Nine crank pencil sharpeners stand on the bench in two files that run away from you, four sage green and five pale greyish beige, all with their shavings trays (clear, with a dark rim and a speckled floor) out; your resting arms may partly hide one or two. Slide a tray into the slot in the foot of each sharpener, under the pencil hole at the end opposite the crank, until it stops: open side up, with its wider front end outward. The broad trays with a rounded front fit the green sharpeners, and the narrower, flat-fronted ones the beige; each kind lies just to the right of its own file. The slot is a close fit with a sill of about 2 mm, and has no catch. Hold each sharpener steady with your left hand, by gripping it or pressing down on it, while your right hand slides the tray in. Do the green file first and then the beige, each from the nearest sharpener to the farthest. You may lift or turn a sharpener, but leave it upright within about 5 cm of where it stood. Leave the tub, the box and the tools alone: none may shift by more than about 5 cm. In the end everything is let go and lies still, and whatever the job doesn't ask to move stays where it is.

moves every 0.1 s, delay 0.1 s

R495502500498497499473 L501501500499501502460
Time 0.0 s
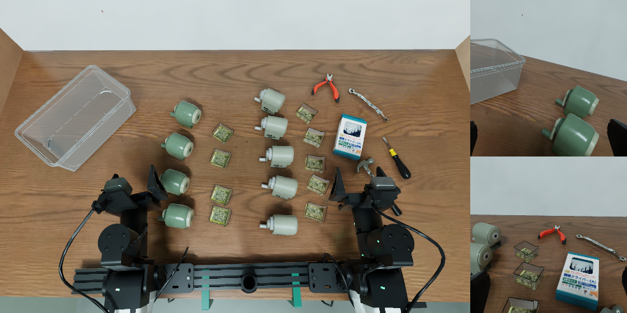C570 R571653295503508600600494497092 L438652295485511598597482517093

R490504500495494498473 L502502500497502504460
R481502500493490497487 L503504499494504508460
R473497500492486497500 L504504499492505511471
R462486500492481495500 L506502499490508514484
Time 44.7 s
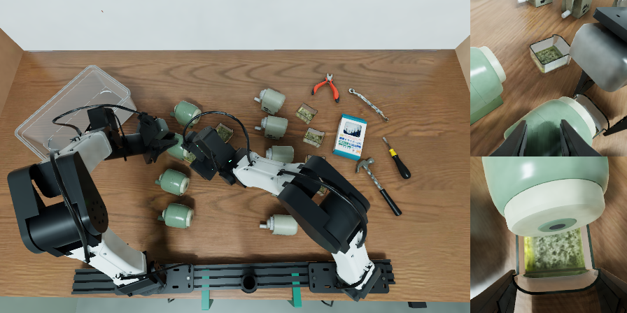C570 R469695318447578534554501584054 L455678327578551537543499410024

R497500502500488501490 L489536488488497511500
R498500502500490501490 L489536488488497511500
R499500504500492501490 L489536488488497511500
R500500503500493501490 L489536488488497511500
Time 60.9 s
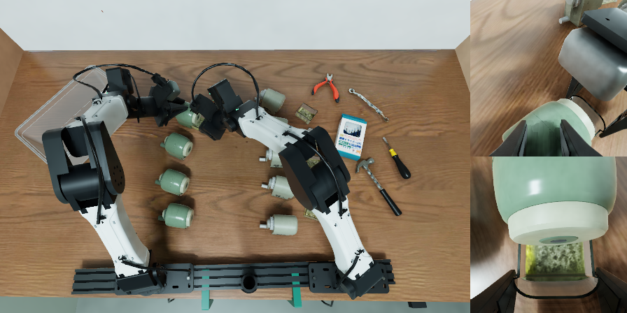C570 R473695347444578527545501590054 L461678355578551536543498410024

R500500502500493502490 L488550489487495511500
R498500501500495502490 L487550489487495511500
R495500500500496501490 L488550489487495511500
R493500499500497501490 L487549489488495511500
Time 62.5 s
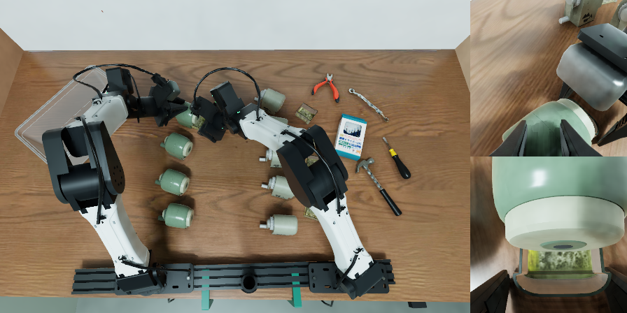C570 R472697348439574527541500591065 L461678355578551536543498410024

R510476499503500507500 L488550489487495511500
R510479497503500507500 L488550489487495511500
R511483495502500508500 L488550489487495511500
R512484495502500508500 L487550489487495511500
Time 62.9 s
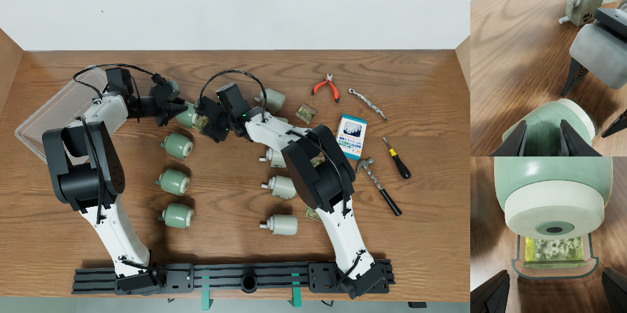C570 R474696347435570531542499591065 L461678355578551536543498410024

R512485494502500507500 L487550489487495511500
R511483495502500507500 L488550489488495511500
R507483496501500505472 L488549489488495511500
R505484498501499503472 L488550489487495511500
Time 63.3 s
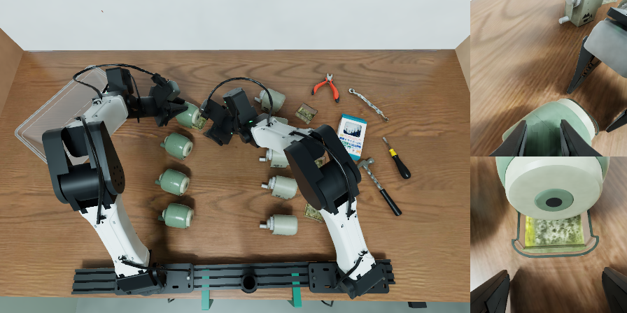C570 R477697346433567532543500590058 L461678355578551536543498410024

R502485500501499503487 L488550489487495511500
R499487500 L488550489487495511500
R497488501 L488550489487495511500
R495490502500499502500 L487550489487495511500
R493492503 L488550489487495511500
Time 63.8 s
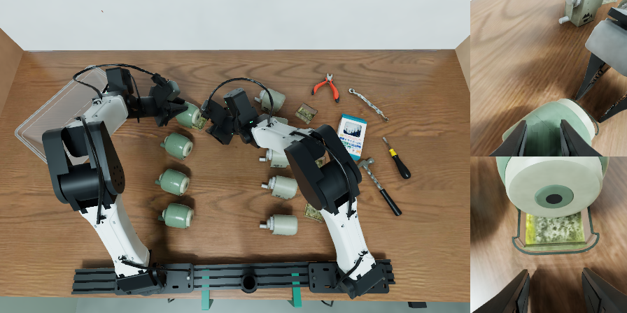C570 R477697346433567532543500590037 L461678355578551536543498410024

R493494504 L488550489488495511500
R493501502 L487550489488495511500
R492507499498499499500 L488550489487495511500
R492509498 L488550489487495511500
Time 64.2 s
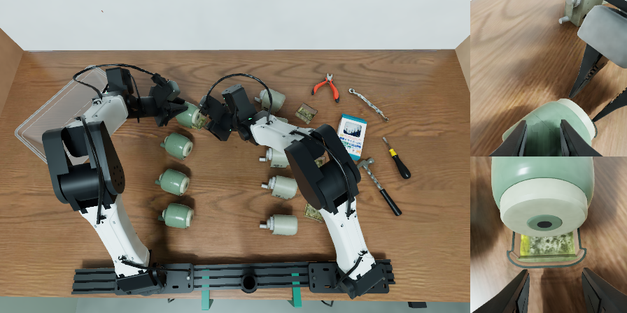C570 R475695348433566532543500590037 L461678355578551536543498410024

R493505498 L487550489487495511500
R494502501 L488550489487495511500
R493500503 L488549489488495511500
R492500503 L487550489488495511500
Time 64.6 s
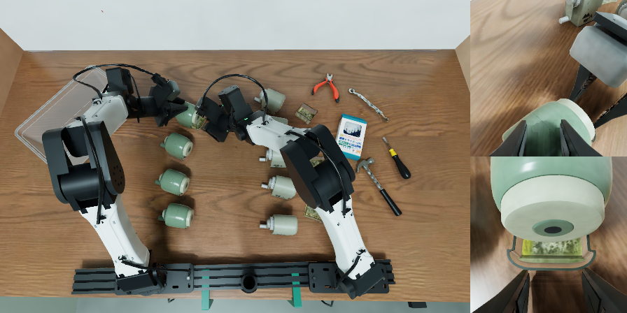C570 R473697348433567532543500590037 L461678355578551536543498410024

R491501502 L488550489487495511500
R491501502 L488550489487495511500
R491502502 L487550489487495511500
R494502501 L487550489487495511500
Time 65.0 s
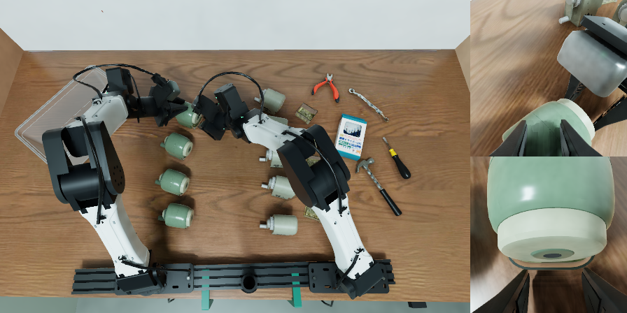C570 R470696350433567532543500590037 L461678355578551536543498410024

R494501501 L488549489488495511500
R493500501 L488549489488495511500
R493500501 L488550489487495511500
R493499500500499501500 L488550489487495511500
